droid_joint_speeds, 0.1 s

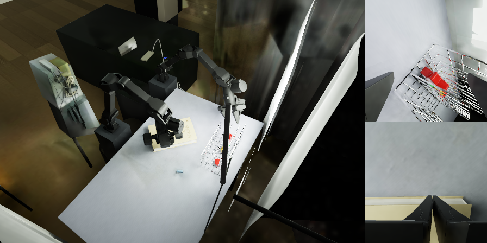R joints 6 106 77 -58 5 50, 349 -224 61, 6 -8 -99, -69 -73 1, 1. L joints -9 134 109 -25 25 -74, 577 91 78, 51 -50 -70, 63 -34 70, 86. Camera 787 -735 1033, -35 54 -76, 84 53 0

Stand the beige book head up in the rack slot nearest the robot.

[0.01, 0.28, 0.40, -0.23, -0.17, -0.04, 0.98, 0.00, 0.00, 0.00, 0.00, 0.00, 0.00, 0.01]
